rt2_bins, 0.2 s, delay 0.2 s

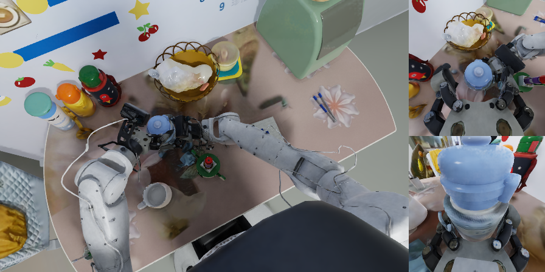R 492 -15 77, 50 86 -6, 87 -50 0, 103. L 491 -21 190, 43 -76 -49, -87 -50 1, 104. Camera 213 -20 914, 22 -14 -97, -54 -84 0

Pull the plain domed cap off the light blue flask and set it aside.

0 128 128 128 128 128 128 124 128 128 127 128 128 128 34
